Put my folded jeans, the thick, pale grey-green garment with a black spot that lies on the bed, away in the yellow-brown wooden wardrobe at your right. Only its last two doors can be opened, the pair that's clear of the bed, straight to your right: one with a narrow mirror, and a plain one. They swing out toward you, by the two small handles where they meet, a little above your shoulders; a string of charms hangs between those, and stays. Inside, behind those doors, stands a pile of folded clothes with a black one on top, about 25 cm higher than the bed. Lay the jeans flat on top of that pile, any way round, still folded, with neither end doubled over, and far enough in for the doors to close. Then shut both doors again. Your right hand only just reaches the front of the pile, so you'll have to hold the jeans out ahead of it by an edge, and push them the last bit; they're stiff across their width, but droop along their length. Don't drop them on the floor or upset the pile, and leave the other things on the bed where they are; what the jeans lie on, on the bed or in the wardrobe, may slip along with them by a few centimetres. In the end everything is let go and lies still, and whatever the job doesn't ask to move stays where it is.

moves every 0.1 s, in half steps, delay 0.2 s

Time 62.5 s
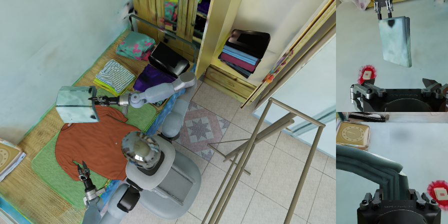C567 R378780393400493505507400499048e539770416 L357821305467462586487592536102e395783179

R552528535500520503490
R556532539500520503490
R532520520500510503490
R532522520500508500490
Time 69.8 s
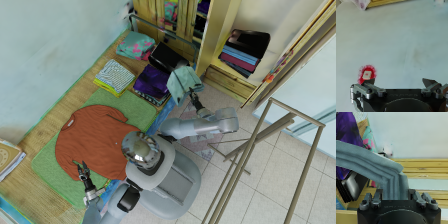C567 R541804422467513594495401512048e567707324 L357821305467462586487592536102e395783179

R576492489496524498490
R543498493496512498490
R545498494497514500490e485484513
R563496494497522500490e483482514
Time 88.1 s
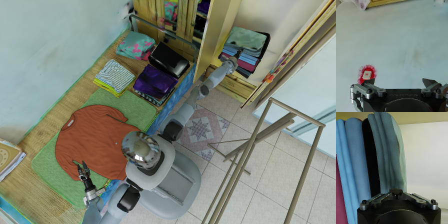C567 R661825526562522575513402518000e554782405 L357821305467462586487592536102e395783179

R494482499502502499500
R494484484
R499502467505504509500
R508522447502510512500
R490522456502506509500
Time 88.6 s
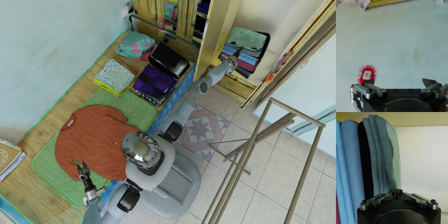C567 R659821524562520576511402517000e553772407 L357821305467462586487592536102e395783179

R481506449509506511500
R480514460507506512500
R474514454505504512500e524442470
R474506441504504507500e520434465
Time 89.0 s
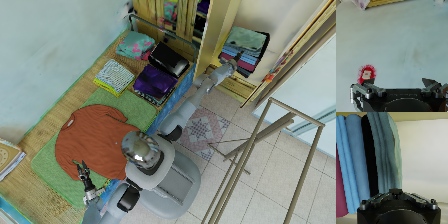C567 R658821515564520574514402515000e561755401 L357821305467462586487592536102e395783179

R478496427502506506500
R482506453
R483510452501504504500
R486500436504506505500
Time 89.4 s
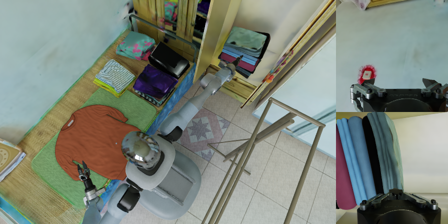C567 R654821504566521572518402512000e565743393 L357821305467462586487592536102e395783179

R489496424505508506500
R490502451502504506500
R492506452502504506500
R497498437506506508500
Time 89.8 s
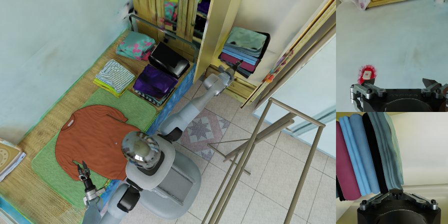C567 R652820492568521571521403508000e568736387 L357821305467462586487592536102e395783179

R499496423508508509500
R496502449504506507500
R498506450504506507500
R503500438508506509500
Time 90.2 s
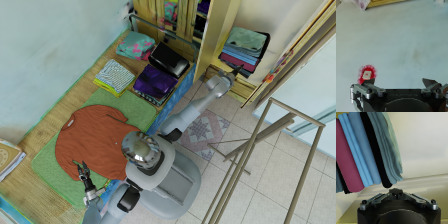C567 R652818480570521569526403503000e569730381 L357821305467462586487592536102e395783179

R509498423509508511500
R503502448504506507500
R503504451504506507500
R506498438509508511500
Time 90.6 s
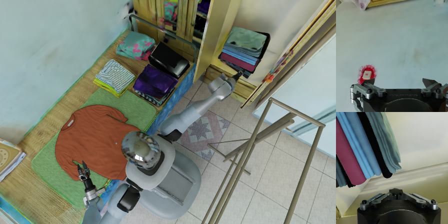C567 R653818469571521567531405497000e571726375 L357821305467462586487592536102e395783179

R513496422509510511500
R505502449505506509500
R505504449505506509500
R506500438509508511500
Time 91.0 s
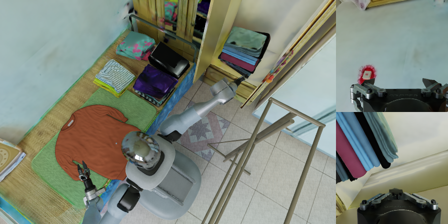C567 R654817457573522564537408490000e572722368 L357821305467462586487592536102e395783179

R513498422509510511500
R506502451506506508500
R509502451506506508500
R511500439508506509500
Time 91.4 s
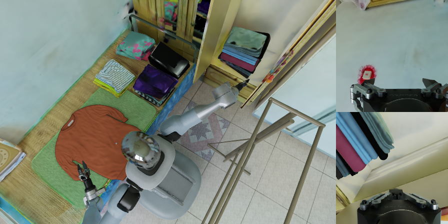C567 R656816445575524562542411483000e573719360 L357821305467462586487592536102e395783179

R519498422508508509500
R509502451505506509500
R520504458504504507500
R533500449506504508500
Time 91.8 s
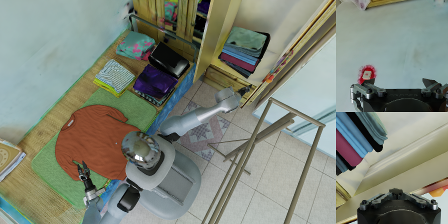C567 R659815434576525560547415476000e574717353 L357821305467462586487592536102e395783179

R547498435508506506500
R531498459505504503500
R542500481507502505500
R560500494509500508500
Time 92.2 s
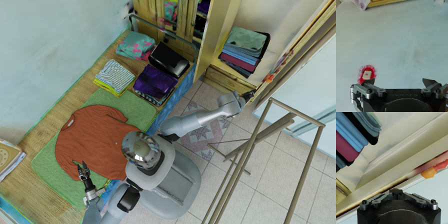C567 R665815424577526559550418471000e576718347 L357821305467462586487592536102e395783179

R574494486509502505500
R564492514508500504500
R553496542509498505500
R550494557509498505500e524546501
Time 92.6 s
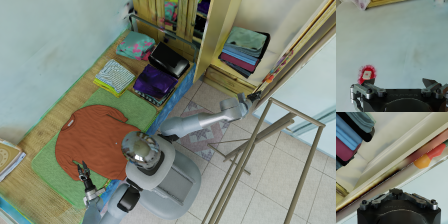C567 R677816424575526561554423467000e580723344 L357821305467462586487592536102e395783179

R534494534505500503500
R505492540510500502500
R480500558514498504500
R473502561512496505500
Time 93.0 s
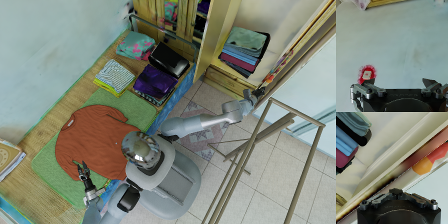C567 R683815433573525563557426463000e583729344 L357821305467462586487592536102e395783179

R467500561508496504500
R466500565504496502500
R468502558504496502500
R469500560
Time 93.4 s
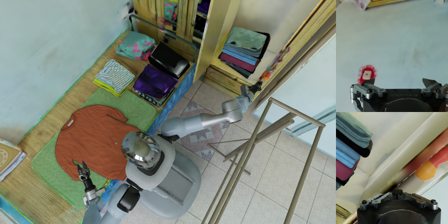C567 R677815445571523566559430460000e583731348 L357821305467462586487592536102e395783179

R473498561500498500500
R476498559
R477496563500496500500
R481498568
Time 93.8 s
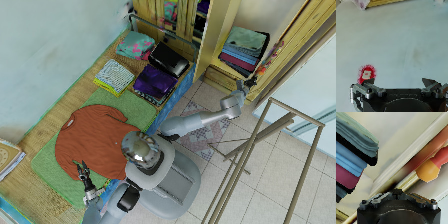C567 R671816457570523568560430461000e583733354 L357821305467462586487592536102e395783179

R486496561502496499500
R488496564
R494498568500498500500
R494496562
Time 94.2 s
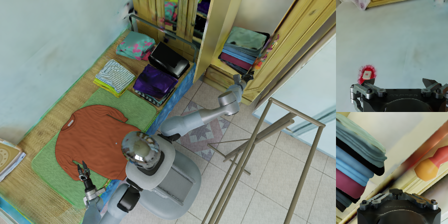C567 R668816469569522569561430462000e582736360 L357821305467462586487592536102e395783179

R497496568501496502500
R503498570
R506494560502498499500
R510494562502496499500
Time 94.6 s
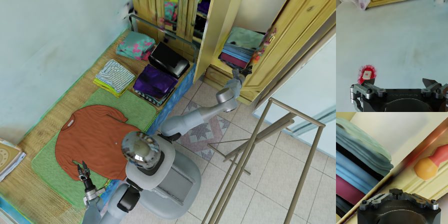C567 R667816483567523570562430464000e581741368 L357821305467462586487592536102e395783179

R517496561
R517494558
R517494548503498500500
R518494537
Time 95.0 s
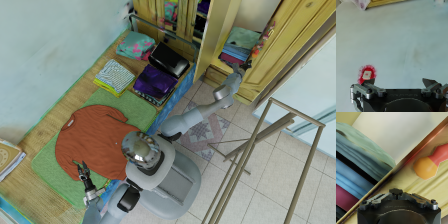C567 R669816495565523572563430465000e580748376 L357821305467462586487592536102e395783179

R520492527
R514496523
R511496517
R510498512
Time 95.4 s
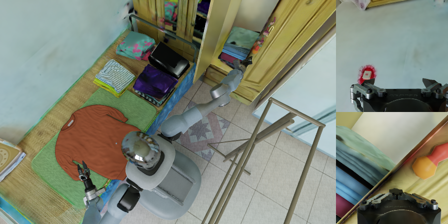C567 R671815502565522573563431465000e578754381 L357821305467462586487592536102e395783179

R509498511
R507498512
R509498514
R509498514
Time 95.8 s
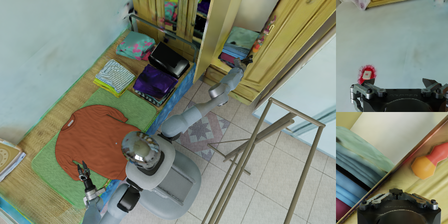C567 R673815505565522573563431465000e577758384 L357821305467462586487592536102e395783179

R506498508
hold
hold
hold
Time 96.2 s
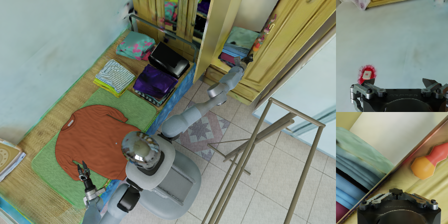C567 R674815507565522573563431465000e576758384 L357821305467462586487592536102e395783179

hold
R473502486500496500500
R446502472500494500500
R431506467497492500500
R443510482497492503500
R442510483497492503500
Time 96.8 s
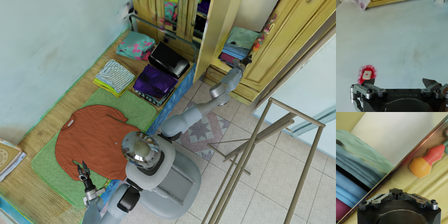C567 R666814502563521575563430466000e578752380 L357821305467462586487592536102e395783179

R437502477500492500500
R427504475500492500500
R443508485498494501500
R441506489498494501500
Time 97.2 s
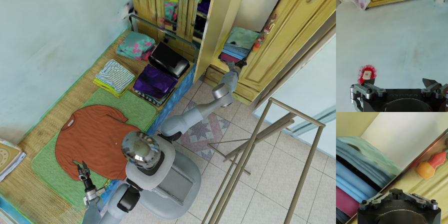C567 R655815497560522577565431469000e579743374 L357821305467462586487592536102e395783179

R434498487500494500500
R423502486498492501500
R443504490498494501500
R444502492498496501500
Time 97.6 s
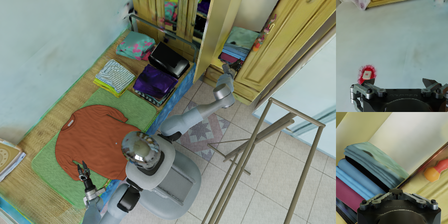C567 R642815495556522580567431472000e579737371 L357821305467462586487592536102e395783179

R434498492500494500500
R422502494500494500500
R444504495
R442502496498494501500
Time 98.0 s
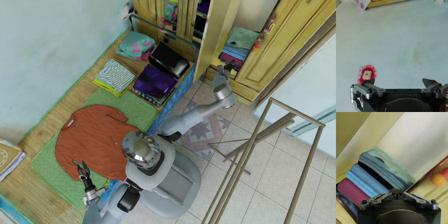C567 R631815493554522581567431474000e578734369 L357821305467462586487592536102e395783179

R435498494497494500500
R424500493497494500500
R441502497
R445500496500496500500
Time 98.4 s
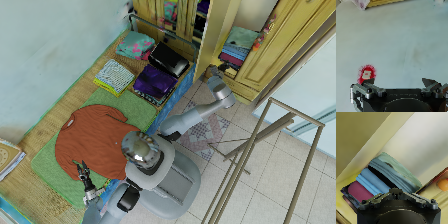C567 R618815492551524583569431477000e577731368 L357821305467462586487592536102e395783179

R435496494500496500500
R422502494498494501500
R445500496
R446500495500494500500
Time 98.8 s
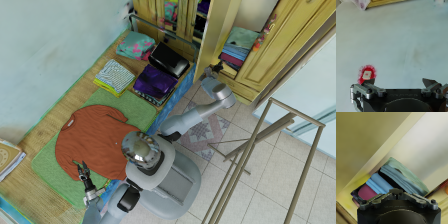C567 R606815491549524584569431479000e577729367 L357821305467462586487592536102e395783179

R435498494500494500500
R422500494498494501500
R442500496
R444500495500494500500
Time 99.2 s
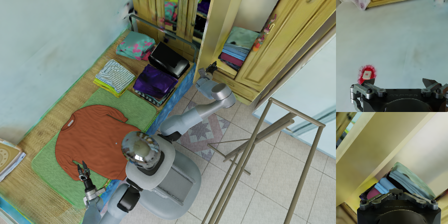C567 R594815490546525585570431482000e576729368 L357821305467462586487592536102e395783179

R434500492
R420502494497494500500
R441502497498494501500
R445500499
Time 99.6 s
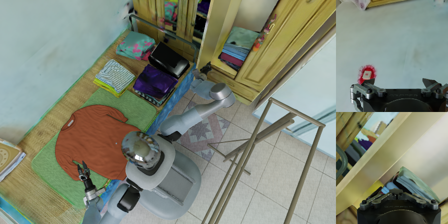C567 R581815489544525586571431484000e576729369 L357821305467462586487592536102e395783179

R436500501500496500500
R417502504498494501500
R446498501
R449500517
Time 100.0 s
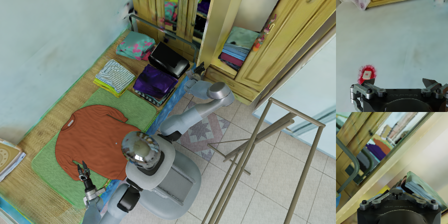C567 R570815489542525587571431486000e575731372 L357821305467462586487592536102e395783179

R446500532500504500500
R434498542501506502500
R456494531
R476494543503504500500
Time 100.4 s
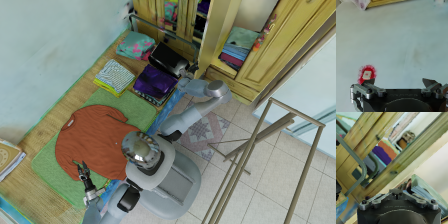C567 R558816494543526586571431485000e574736379 L357821305467462586487592536102e395783179

R487494560502510499500
R479494569501510502500
R516490563503508500500
R548492554503508500500
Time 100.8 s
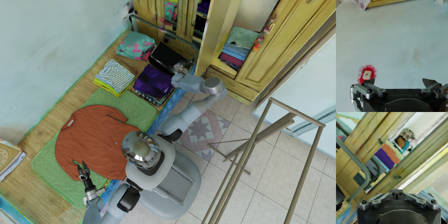C567 R553816505547527584570431482000e571743386 L357821305467462586487592536102e395783179

R565492550502508499500
R542496532
R548496502503504497500
R559498480505504496500
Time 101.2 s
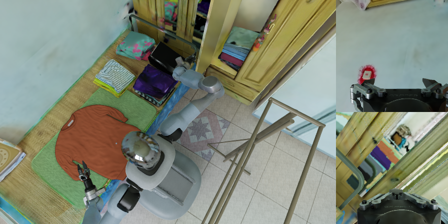C567 R562815514551526582570432479000e570745389 L357821305467462586487592536102e395783179

R565498475503506495500
R568500469502506496500
R568498467
R563500466
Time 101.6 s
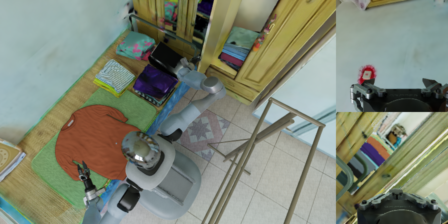C567 R573815510553523582568431475000e571743386 L357821305467462586487592536102e395783179

R564498468500504497500
R567500471
R564500473
R570498475499504498500
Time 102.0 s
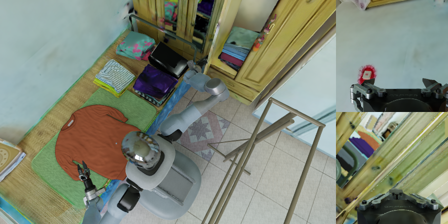C567 R586815504554523581568431474000e574738381 L357821305467462586487592536102e395783179

R573498481
R570496484502504499500
R575496487
R577496493500504497500
